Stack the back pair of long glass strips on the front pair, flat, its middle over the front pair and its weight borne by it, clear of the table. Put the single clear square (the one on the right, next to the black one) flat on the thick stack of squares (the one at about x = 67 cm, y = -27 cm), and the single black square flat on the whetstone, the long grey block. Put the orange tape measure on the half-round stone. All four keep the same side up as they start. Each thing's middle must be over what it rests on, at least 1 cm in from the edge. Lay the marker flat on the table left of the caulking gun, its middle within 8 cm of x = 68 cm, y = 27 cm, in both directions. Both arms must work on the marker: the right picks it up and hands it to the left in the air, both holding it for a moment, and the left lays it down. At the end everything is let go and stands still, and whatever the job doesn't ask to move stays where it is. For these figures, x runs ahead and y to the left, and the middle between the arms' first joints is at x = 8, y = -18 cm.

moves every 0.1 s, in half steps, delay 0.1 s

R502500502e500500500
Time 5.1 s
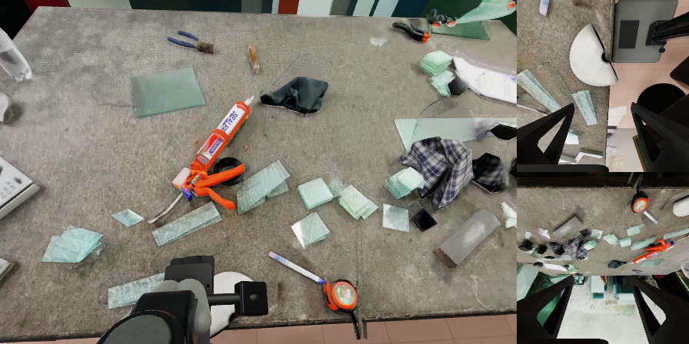C557 R595569263494583556400498493089e641567181 L485624259501600500507500400089e435536203

R508500507500504502500e500502502 L494504500
R513498513500506506500e502502504 L494504500
R521496521499510508500e502504506
R528494528499514512500e501504510 L496500502
R534492534499518514500e501506512 L496500502
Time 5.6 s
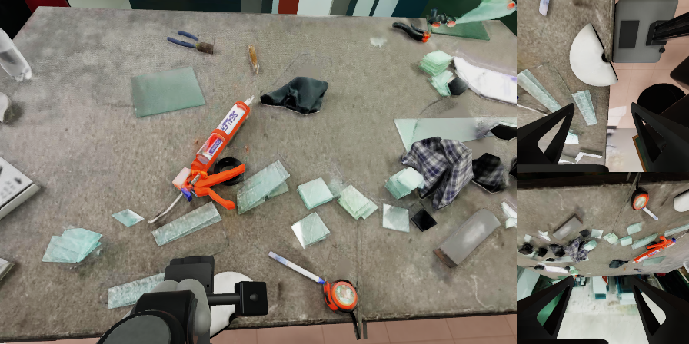C557 R597570266492583555400493497089e641567182 L485624259501600500507500400089e435536203

R539490541499520516500e503506514
R543492545499520518500e503506516
R547494547499522520500e503508516
R551498550498524522500e501510518
R552502554496526524500e500510522
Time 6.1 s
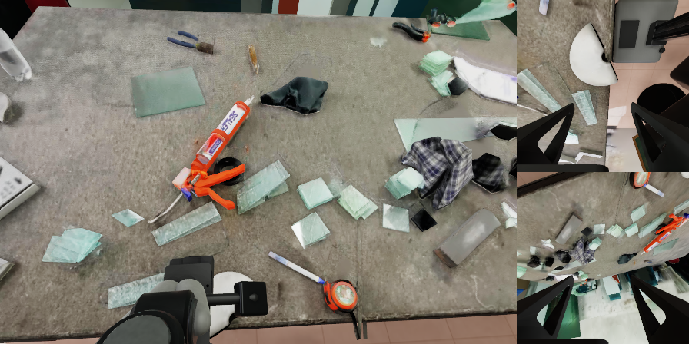C557 R607569277488583554404477514089e642569186 L485624259501600500507500400089e435536203

R554508556494528526500e502508526
R554512558494526526500e500508528
R552518558492526524500e500508530
R548526559490526523500e500506534
R544530559490526523500e498506534
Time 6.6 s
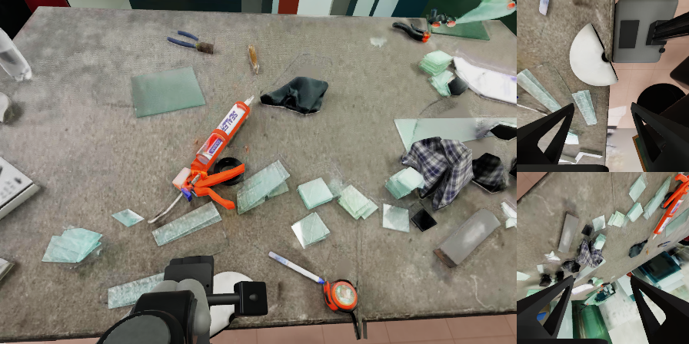C557 R620575291481584550417459538089e642571193 L485624259500600500507500400089e435536203

R538538559488526523500e497506536
R530546556486524521500e495504538
R522550554485522519500e495500540
R514556551485520517500e493498542
R507560549483518513500e491496541
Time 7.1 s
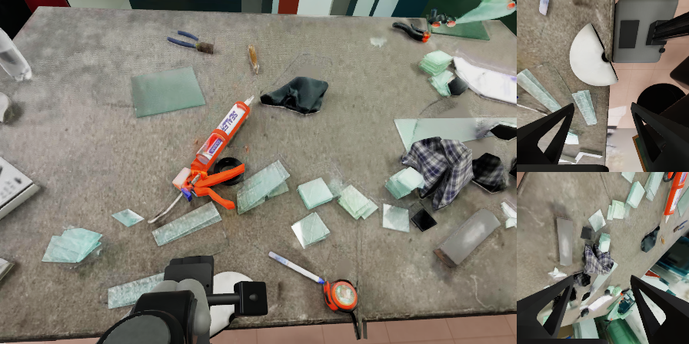C557 R627589305474587542436452560089e641571203 L485624259500600500507500400089e435536203

R497562544481516511500e489494543
R491562541481514507500e489492543
R485562537482512505500e487490541
R482562529482512501500e487488539
R480560523482510497500e487486537
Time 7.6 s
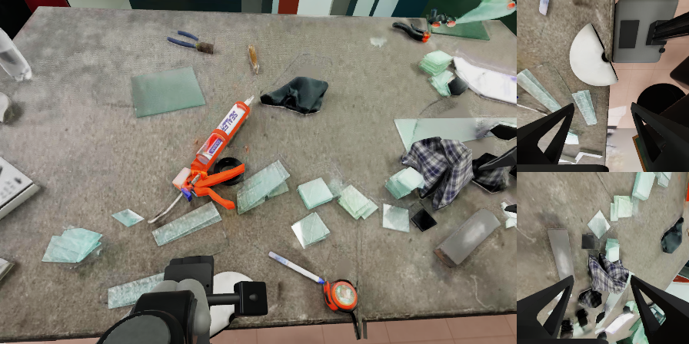C557 R624608314472592528448461576089e638570213 L485624259500600500507500400089e435536203

R479558517482506495500e485484537
R479556513482504493500e484482535
R483550509485504489500e484482533
R485544507487504487500e486480529
R490540503489502485500e486480527
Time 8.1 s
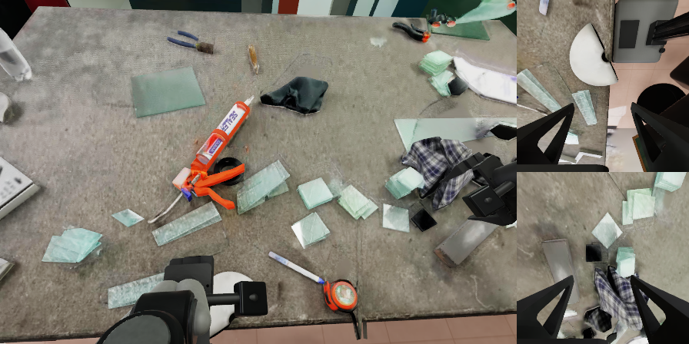C557 R618625316480597513450478584089e635566222 L485624259500600500507500400089e435536203

R494534500489500485500e486482523
R498530498491500485500e486484521
R502526498493500485500e489484517
R502522496495500486500e491486515
R506516498495500488500e491488511
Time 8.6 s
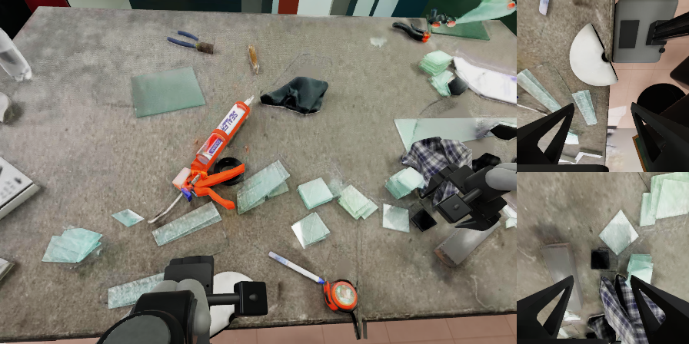C557 R617634314492600503447493585089e631561227 L485624259500600500507500400089e435536203

R506512498497500490500e493490510
R506508500499500492500e495492508
R504504500e498496504
R504502500e498498502
R504502500
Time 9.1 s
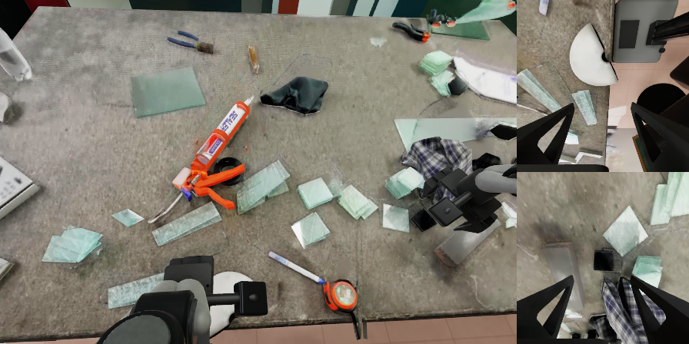C557 R617636314498600501447498585089e630559229 L485624259500600500507500400089e435536203

R504502498
R504502498
R504502500
hold
R504502500
hold
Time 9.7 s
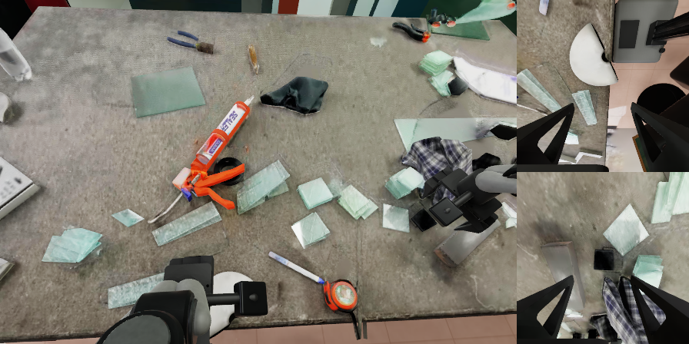C557 R618636314499600501447499585089e630559229 L485624259500600500507500400089e435536203

hold
R500510500498500500492
R500518502498500500492
R498526504500500500480
R496532504502500500484
R496534500500500502487
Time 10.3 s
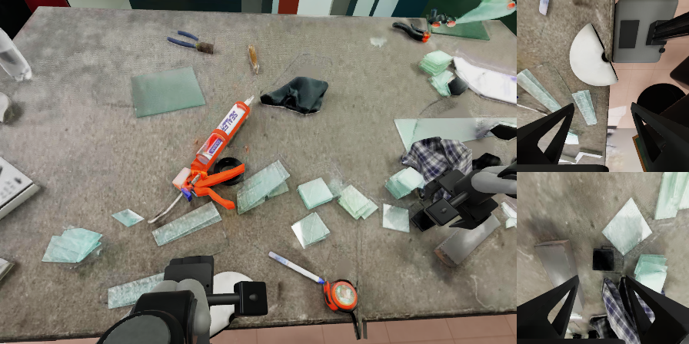C557 R618640315500600501448499585069e629561230 L485624259500600500507500400089e435536203

R496528498498500502495
R498524502
R496526504
R496530500
R496530498
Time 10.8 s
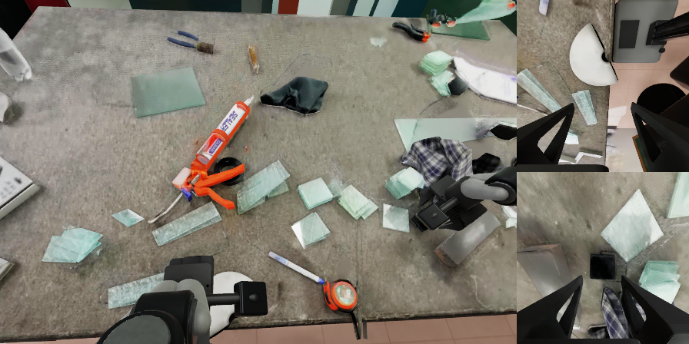C557 R618646315500600501448499585060e626565232 L485624259500600500507500400089e435536203

R498522500
R496514500
R496512500
R498512500
R500508500
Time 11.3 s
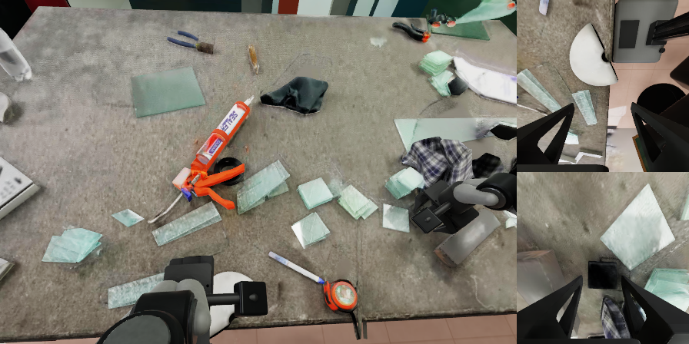C557 R618651315500600501448499585060e625567233 L485624259500600500507500400089e435536203

hold
hold
hold
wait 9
R498502500500500500460
R498502498500500500460
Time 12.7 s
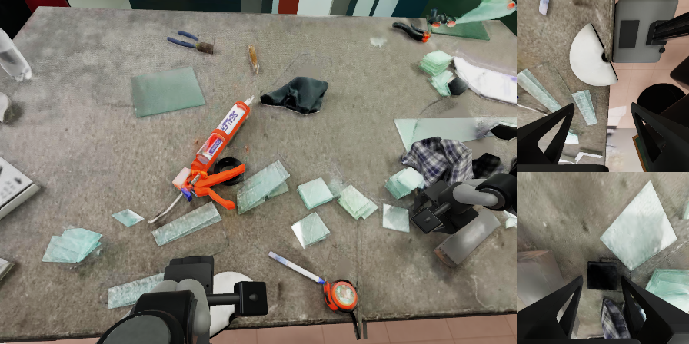C557 R618651315500600501448499585053e624567233 L485624259500600500507500400089e435536203

R498502498500500500460
R498502500500500500460
R498502498500500500460
R496502498500500500460
R498478498
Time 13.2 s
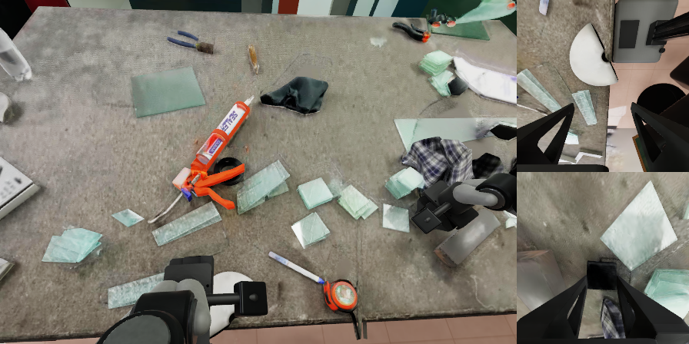C557 R618651315500600501448499585044e625567232 L485624259500600500507500400089e435536203

R500452498
R521430493
R549418489502500496490
R586442474502494496490
R609470457500488496490
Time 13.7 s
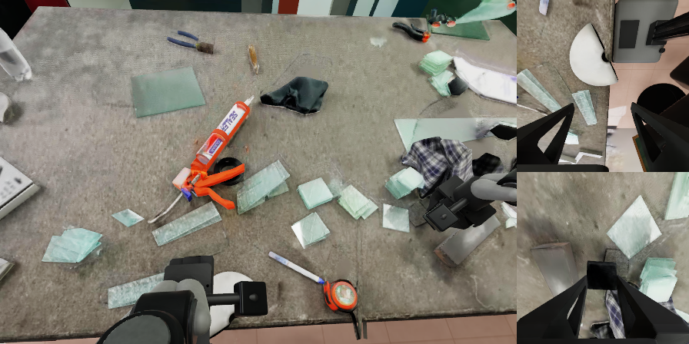C557 R622641313498600501446498584044e630562229 L485624259500600500507500400089e435536203

R605492455498492498490
R591500458498494498490
R554508480
R533516490
R512518495
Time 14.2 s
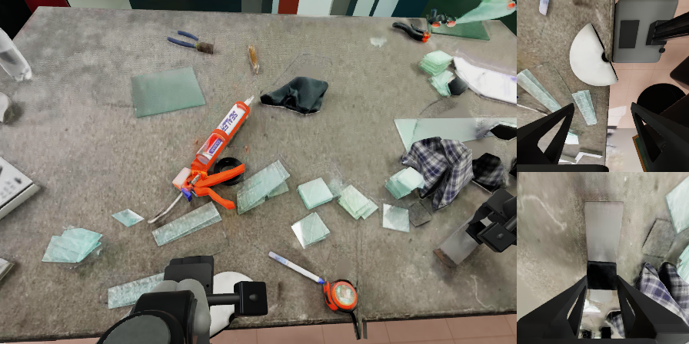C557 R641641305499600501441499581044e634558225 L485624259500600500507500400089e435536203

R500516500
R500508504
R502504504
R504498504
R504496502
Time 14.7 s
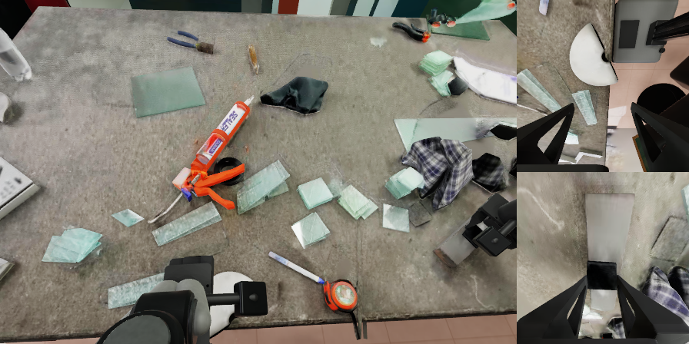C557 R642645304499600501441499581044e633560226 L485624259500600500507500400089e435536203

R502496500
R502496500
R502496500
R502496500
R502496500
R502496500
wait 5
R500500500500500500518
R500500500500500500518
R500500500500500500517
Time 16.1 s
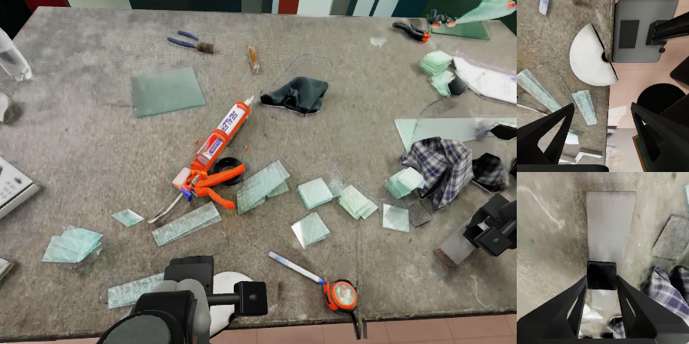C557 R642645304499600501441499581051e633560226 L485624259500600500507500400089e435536203

hold
hold
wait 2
R492474503
R484446505
R471448514502518498500
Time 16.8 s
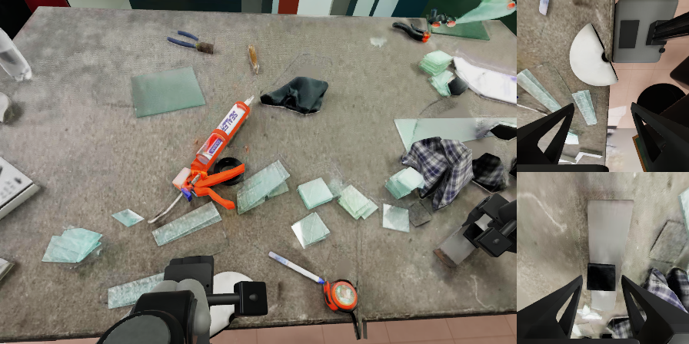C557 R640643303498600500440499580061e633559225 L485624259500600500507500400089e435536203

R465466520502534498500
R433494517498546500507
R410506520498554500507
R394506527500556502508
R393500535502556502505
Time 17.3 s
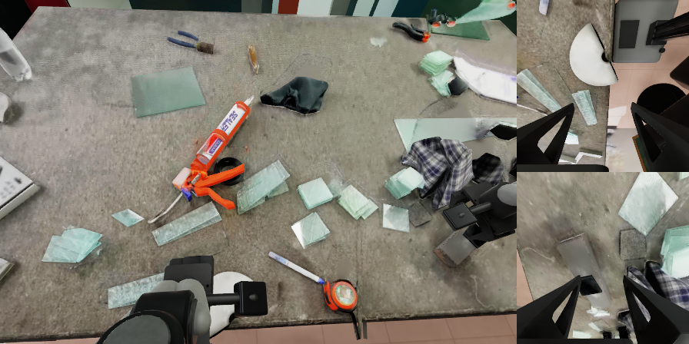C557 R626638308501600500475500597067e634555224 L485624259500600500507500400089e435536203

R393498535502554502507
R387502532500554504505
R408502526500542504505
R428500521502530502500
R467498512502514500500
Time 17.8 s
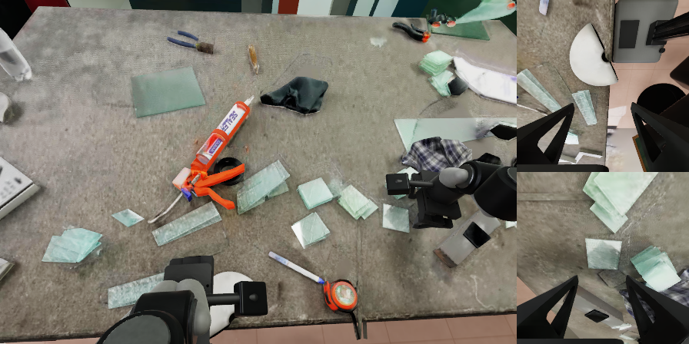C557 R602639315500600501520499598075e626563232 L485624259500600500507500400089e435536203

R489498507
R504500502
R504500502
R504498502
R504498502
R504498502
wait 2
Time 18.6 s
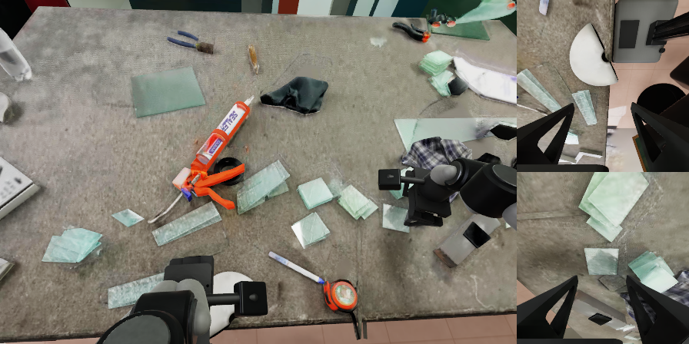C557 R600639316500600501524499597076e623564234 L485624259500600500507500400089e435536203

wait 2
R500520500500500500507
R498540500500500500507
R494544498
R490542495
R494534500
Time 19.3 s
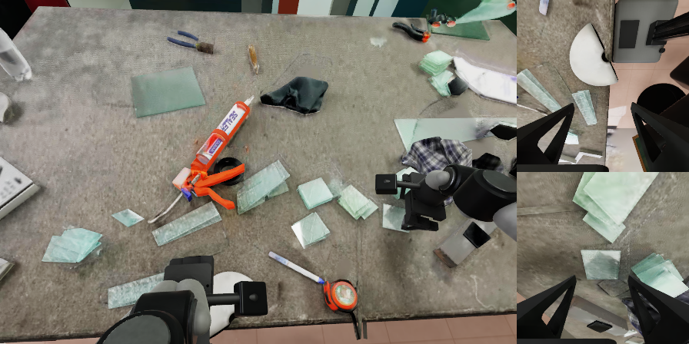C557 R600644315500600501524499597081e622566234 L485624259500600500507500400089e435536203

R496530502
R494524502
R496520500
R496514502
R496514502
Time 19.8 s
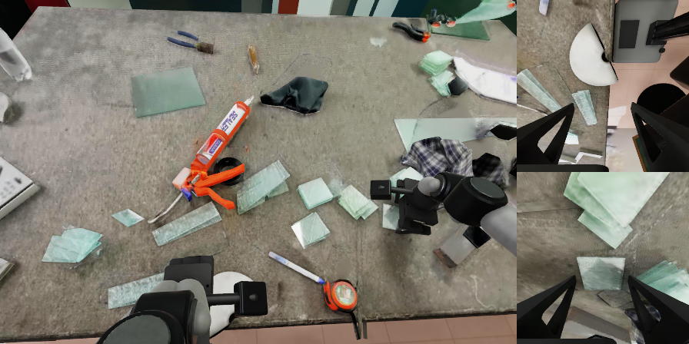C557 R600650316500600501524499597081e621570235 L485624259500600500507500400089e435536203

R496510502
R496506500
hold
hold
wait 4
R498502500500500500460
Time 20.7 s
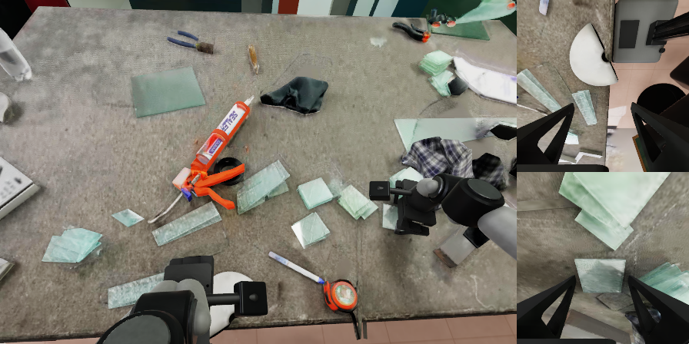C557 R600651316500600501524499597082e620570235 L485624259500600500507500400089e435536203

R498502500500500500460
R498500498500500500460
R498500496498500500460
R500500496498500500460
R498500498498498500460
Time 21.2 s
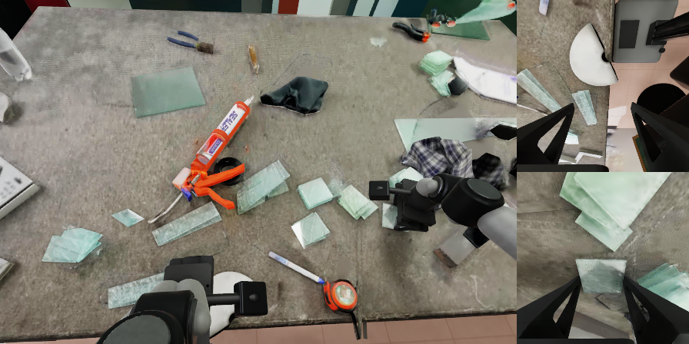C557 R600651316500600502524498597065e620570235 L485624259500600500507500400089e435536203

R498472498
R496442500
R477430508
R459428519502496500490
R426458521502474500490 Le508482507
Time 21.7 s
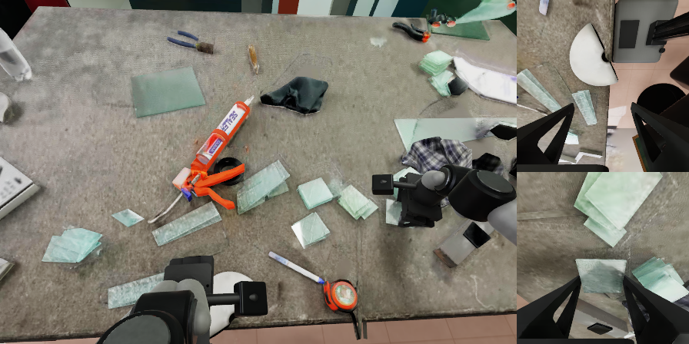C557 R597641317500600501524499597065e620567236 L485624259500600500507500400089e435536204

R404484523500454500490 Le510480507
R382496528498446502490 L496504534502494500500
R373496533498450500490 L492512560502490498500
R363490539500450500490 L474532578498478498494
R357488538500448500490 L470542592496472498494
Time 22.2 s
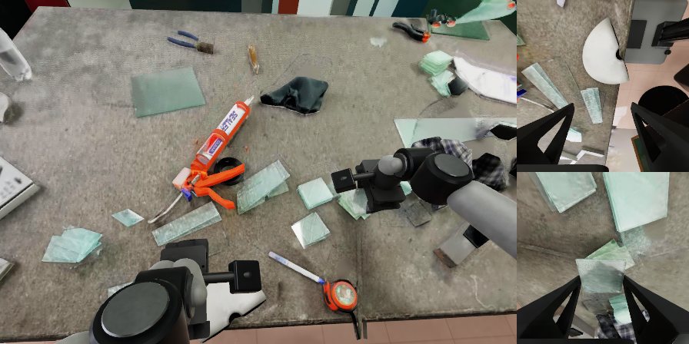C557 R573640323500600501486499599065e610566243 L482625268500600502514502401088e437537208

R394492527500456500490 L470542608496470498492
R427494517500466502490 L473542604494470498496
R461504515500484500490e457484519 L475542604496470498493
R473514514e459486515 L477540607498472500495
R477514506 L486530585498480500495
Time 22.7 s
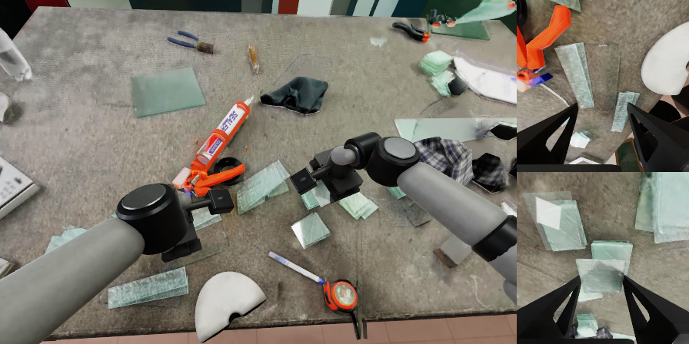C557 R553641329499600501459499591065e595566250 L471635297501600501541501409075e444550222

R484512503 L498522562498486498500
R500512502 L508510531
R504512502 L513502513
R504506500 L506500500
L506500500
